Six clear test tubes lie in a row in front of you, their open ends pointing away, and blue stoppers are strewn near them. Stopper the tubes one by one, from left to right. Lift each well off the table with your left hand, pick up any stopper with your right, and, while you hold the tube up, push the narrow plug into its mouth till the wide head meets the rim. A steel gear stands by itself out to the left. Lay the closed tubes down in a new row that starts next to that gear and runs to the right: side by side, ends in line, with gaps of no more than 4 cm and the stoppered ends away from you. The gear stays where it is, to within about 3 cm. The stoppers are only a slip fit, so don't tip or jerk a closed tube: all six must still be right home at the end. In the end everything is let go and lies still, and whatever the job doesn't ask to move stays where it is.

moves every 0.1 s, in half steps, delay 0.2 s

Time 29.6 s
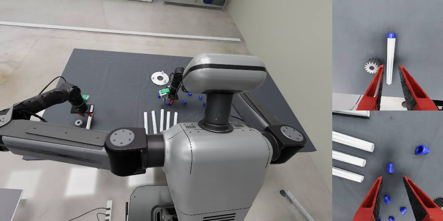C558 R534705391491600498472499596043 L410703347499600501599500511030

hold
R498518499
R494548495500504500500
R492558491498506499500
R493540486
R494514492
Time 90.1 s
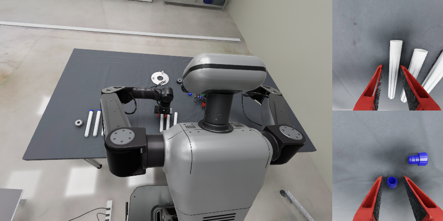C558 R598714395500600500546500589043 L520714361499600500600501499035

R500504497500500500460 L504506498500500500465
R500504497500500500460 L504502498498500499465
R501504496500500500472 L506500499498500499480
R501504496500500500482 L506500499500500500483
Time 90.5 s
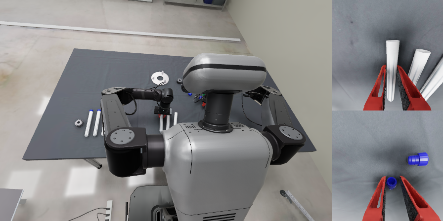C558 R599715396500600500546500589024 L520715361499600500600501499019

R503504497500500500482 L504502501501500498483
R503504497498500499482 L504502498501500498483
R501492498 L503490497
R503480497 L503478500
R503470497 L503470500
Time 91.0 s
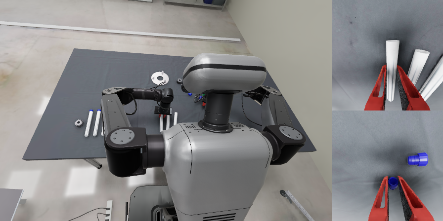C558 R599715396500600500546500589020 L520715361499600500600501499019

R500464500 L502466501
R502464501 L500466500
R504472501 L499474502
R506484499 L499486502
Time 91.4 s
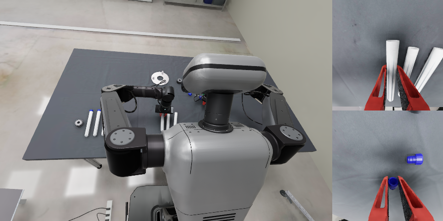C558 R597710395500600500545500589020 L521710361500600500600500499019

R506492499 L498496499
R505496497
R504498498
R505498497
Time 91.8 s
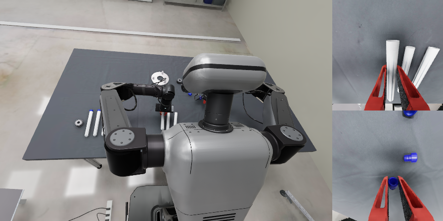C558 R597707396500600500545500589020 L521707361500600501600500499019

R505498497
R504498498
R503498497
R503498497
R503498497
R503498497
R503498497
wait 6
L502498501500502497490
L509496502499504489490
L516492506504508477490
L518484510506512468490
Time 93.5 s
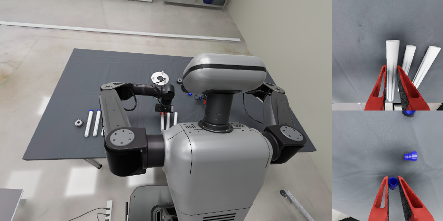C558 R598707395500600500546500589020 L521707361501600500600499498019

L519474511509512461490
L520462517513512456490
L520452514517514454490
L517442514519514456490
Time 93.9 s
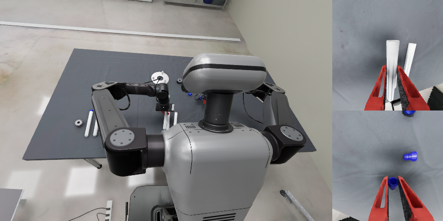C558 R598707395500600500546500589020 L527703362527596502596474489018

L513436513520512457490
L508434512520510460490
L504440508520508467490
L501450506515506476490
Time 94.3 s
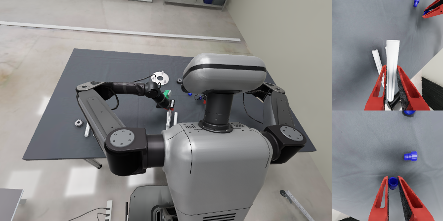C558 R598707395500600500546500589020 L533691363557581509580446474018

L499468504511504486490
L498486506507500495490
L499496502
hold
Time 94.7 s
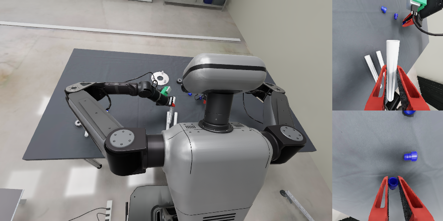C558 R598707395500600500546500589020 L534683364569571514571438466018

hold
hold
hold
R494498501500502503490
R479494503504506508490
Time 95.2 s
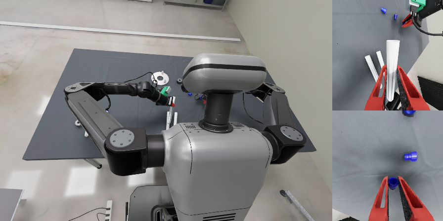C558 R598707395500600500546500589020 L533683364569571514571438466018

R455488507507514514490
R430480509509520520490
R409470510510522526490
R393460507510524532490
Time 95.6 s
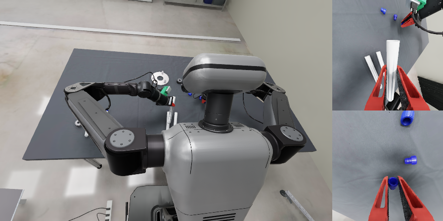C558 R593706395494600502554502584020 L534683364569571514570438465018

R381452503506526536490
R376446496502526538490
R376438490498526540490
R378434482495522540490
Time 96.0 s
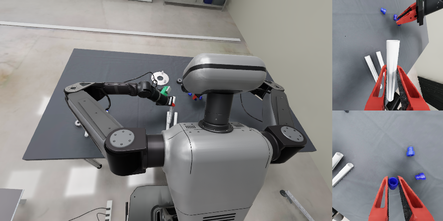C558 R573698396472596509570513570020 L534683364569571514570438465018

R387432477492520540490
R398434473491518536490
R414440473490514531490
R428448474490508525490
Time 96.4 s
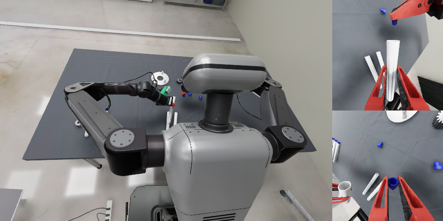C558 R550686392449585511576538553020 L534683364569571514570438465018

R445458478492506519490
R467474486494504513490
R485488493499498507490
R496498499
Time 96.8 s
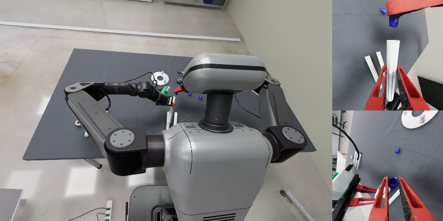C558 R538677388437577510572554543020 L534683364569571514570438465018

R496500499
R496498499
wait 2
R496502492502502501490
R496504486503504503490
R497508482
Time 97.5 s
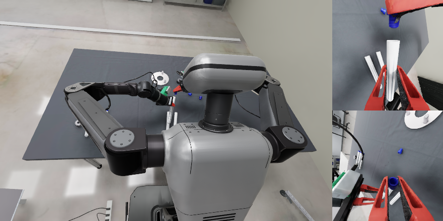C558 R537676387435575510571556543020 L534683364569571514570438465018

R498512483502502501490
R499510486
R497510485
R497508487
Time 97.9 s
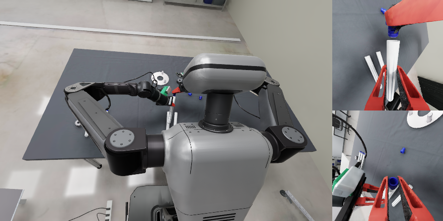C558 R535676384434574512571556543020 L534683364569571514570438465018

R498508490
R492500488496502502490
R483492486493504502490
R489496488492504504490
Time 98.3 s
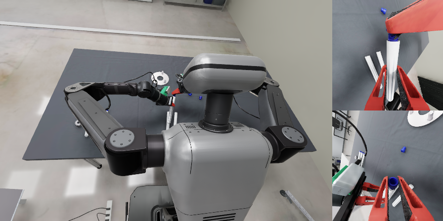C558 R535676382434574513571556543020 L533683364569571514571438465018

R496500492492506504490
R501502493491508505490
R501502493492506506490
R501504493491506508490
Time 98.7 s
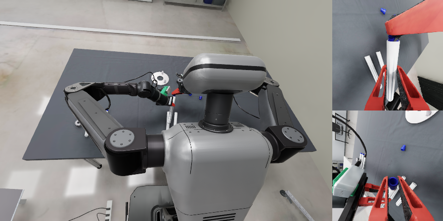C558 R535676382434574512573559535020 L534682364569571514570438465018

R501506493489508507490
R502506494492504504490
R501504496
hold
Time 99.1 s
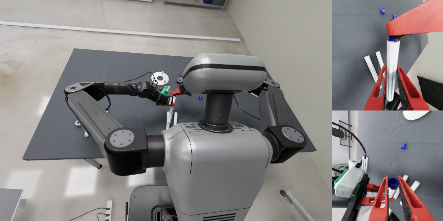C558 R535676381432572511572564528020 L534682364570570514570438465018

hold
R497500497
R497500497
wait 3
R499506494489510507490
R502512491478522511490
